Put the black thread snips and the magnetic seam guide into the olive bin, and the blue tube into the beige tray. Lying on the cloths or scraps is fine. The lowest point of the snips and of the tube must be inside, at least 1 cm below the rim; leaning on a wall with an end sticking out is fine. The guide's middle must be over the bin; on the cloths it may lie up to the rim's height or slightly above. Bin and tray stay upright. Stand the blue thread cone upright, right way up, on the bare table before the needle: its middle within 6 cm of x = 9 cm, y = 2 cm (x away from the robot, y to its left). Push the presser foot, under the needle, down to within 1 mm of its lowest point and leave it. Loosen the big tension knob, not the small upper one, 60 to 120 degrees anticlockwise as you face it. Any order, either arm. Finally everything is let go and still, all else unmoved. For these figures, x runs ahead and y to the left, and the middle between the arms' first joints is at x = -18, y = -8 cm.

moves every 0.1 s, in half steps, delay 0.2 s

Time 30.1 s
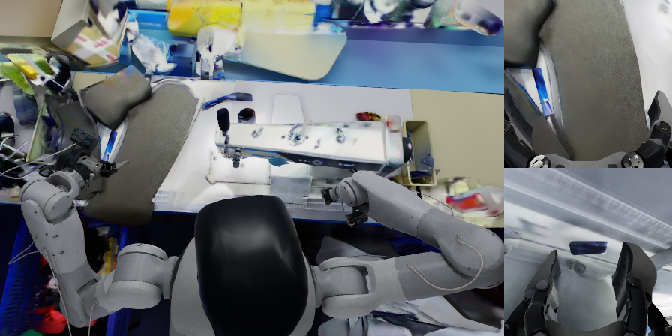C573 R578785316494598517408501460059e622673257 L398742341537557574589501455126e392748229

R504508500
R502508500
R502510500
R502508500
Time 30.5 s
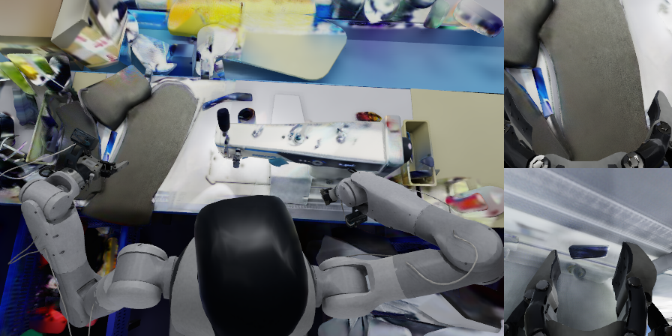C573 R578787316493598517408501460059e621672259 L398742341537557574589501455126e392748229

R500508500
R500508502e491494515
R500500500
R500500500500500500500
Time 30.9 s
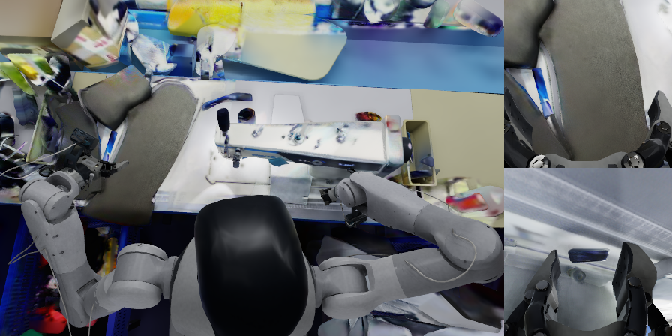C573 R578787317493598518408501460059e620672260 L398742341537557574589501455126e392748229

hold
hold
R500500500500500500460
R500500500500500500460
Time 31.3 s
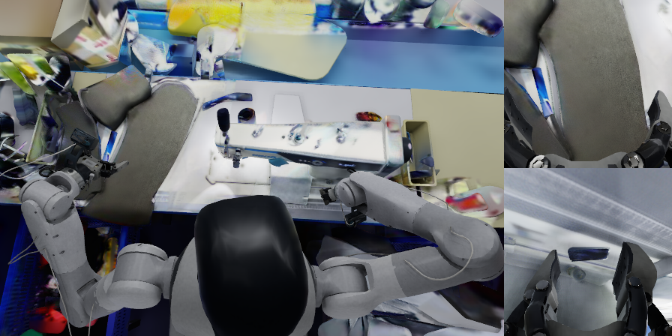C573 R578787317493598518408501460053e620671260 L398742341537557574589501455126e392748229

R502502498500500500460
R502502498500500500461
R502502498500500500461
R502502498498500500461
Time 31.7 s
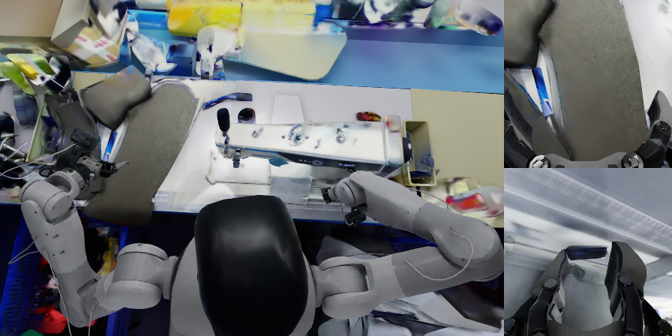C573 R578787317493598519409501460040e620671260 L398742341537557574589501455126e392748229

R506466477500500498490
R511430459
R541418462505498492490
R578424473511498483490
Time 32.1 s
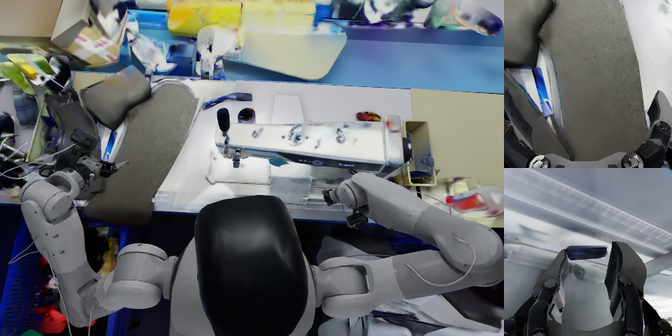C573 R578781312494598517409501459040e618667252 L398742341537557574589501455126e392748229

R596430476510500479490
R598432475510500479490
R598432475510498479490
R598434474510500481490
